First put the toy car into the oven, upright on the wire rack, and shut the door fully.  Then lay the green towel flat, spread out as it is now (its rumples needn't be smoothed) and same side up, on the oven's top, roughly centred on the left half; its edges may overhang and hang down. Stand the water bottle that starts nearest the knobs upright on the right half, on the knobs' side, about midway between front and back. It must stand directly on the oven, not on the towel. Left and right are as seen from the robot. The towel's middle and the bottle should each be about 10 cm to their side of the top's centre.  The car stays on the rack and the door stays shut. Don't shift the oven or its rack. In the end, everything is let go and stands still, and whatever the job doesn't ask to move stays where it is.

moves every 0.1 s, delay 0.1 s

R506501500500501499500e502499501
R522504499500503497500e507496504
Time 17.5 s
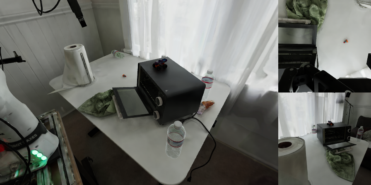C538 R435531418510598519457487589088e360471307

R546509498500506493500e515493508
R573515496500509489500e526489514
R594523494500512486500e536485520
R607530492500512484500e545484525
R612537491500511483500e551484529
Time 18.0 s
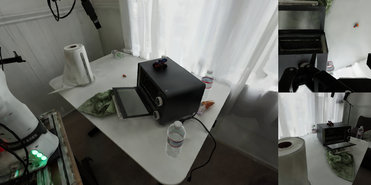C538 R460535415526595519464491593088e368468310

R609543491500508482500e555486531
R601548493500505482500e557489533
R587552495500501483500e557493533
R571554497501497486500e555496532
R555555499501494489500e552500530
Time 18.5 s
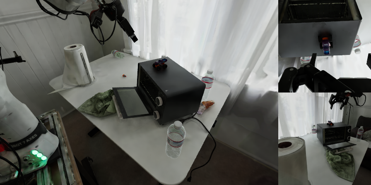C538 R498553411549586518467499595088e385464321

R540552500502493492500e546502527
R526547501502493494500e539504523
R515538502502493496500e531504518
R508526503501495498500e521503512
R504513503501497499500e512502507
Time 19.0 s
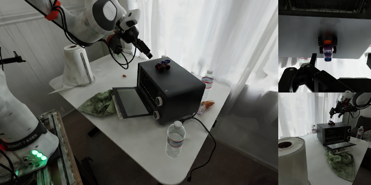C538 R508570409553582523459501591088e399465328

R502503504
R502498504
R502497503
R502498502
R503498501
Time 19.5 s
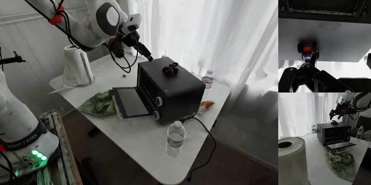C538 R508572410553581524458500591088e401465330

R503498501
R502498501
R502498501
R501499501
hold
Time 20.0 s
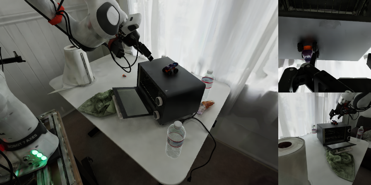C538 R509571410553581525458500591088e401465330

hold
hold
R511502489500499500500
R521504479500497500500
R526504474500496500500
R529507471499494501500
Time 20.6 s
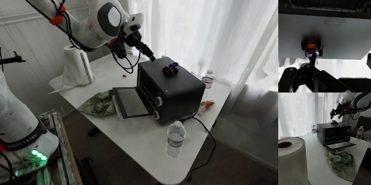C538 R514571406554581525458500591088e403465330

R529509471499493501500
R522509476499494500500
R519514484499495500500
R517519491499496500500
R516524499499496500500
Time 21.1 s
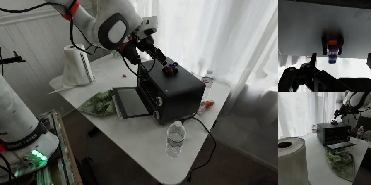C538 R524574397551581528454499589088e407467333

R517527504499497499500
R514522505498497499500
R514522504
R514519502
R514517501
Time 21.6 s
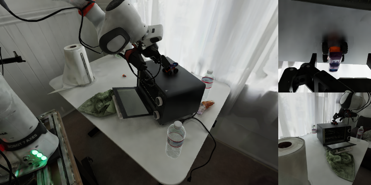C538 R528581400551581529452499588088e412469341

R511513500
R510512499
R508511499
R508511499
R508511499
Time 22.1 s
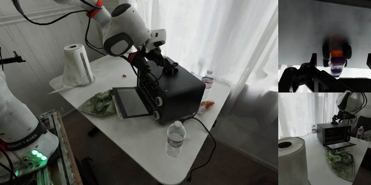C538 R530585401551581528452500587088e416472344

R507509498
R507508498
R506507498
R504506497
R503504497
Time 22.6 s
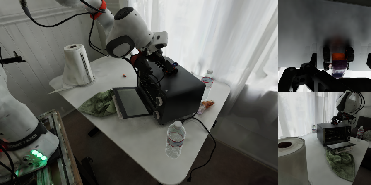C538 R532587402551581528451500587088e419473345

R502503496500500499460
R502502496500500499460
R501502496500500500460
R501502496500499500460
R501501497499499500460
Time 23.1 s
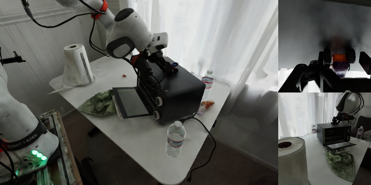C538 R532588401551581529452499588057e419473345

R501501498499499500460
R500501500500500500460
R500501500500500500460
R500501500500500500460
hold
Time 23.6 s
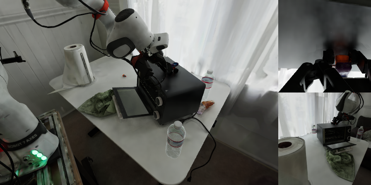C538 R533588401551581529451500587053e419473345

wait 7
R496492499498500503490
R492484497497500505490
R488476497496500508490
R484469497496501510490
R470464495497503512490
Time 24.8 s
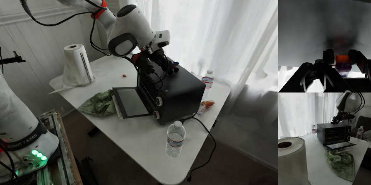C538 R533585401548584525450503586053e416472345

R457463491497506513490
R446472490498508511490
R439482488499510509490
R435491487500510507490
R434496487500511506490
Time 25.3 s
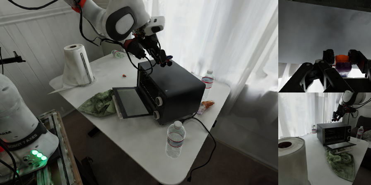C538 R520576401541589519455502589053e407467335

R433497488500511506490
R435496488500510505490
R436494487500510504490
R438494485500511503490
R440494484499511503490
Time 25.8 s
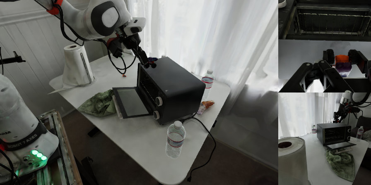C538 R500576401538591515464500593053e399465324

R443503483499511502490
R446511483499510501490
R459511483499508500490
R470522484499507499490
R480530485500506497490
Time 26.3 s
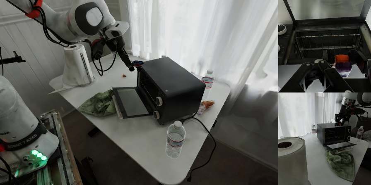C538 R485580400536593511472500596053e393464319

R486532488501505496490
R490540491501503496490
R494546494501502496490
R496548496502502496490
R500543499502502496490
